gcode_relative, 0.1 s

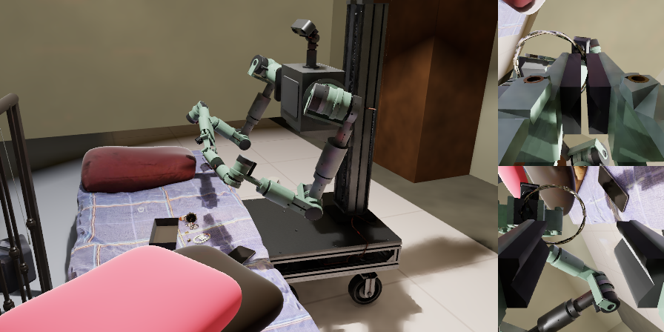R 452 -46 290, 3 92 -38, -39 -34 -86, 42. L 477 24 308, 14 -99 -1, 50 7 86, 3. Base. Camera 668 1673 858, -20 -92 -34, -98 22 0

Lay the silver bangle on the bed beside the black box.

T1 G91 G1 X-0.2 Y2.0 Z-1.4 A1.1 B0.3 C1.1 S37.9
T2 G91 G1 X0.0 Y0.0 Z0.0 A0.0 B0.0 C0.0 S0.0
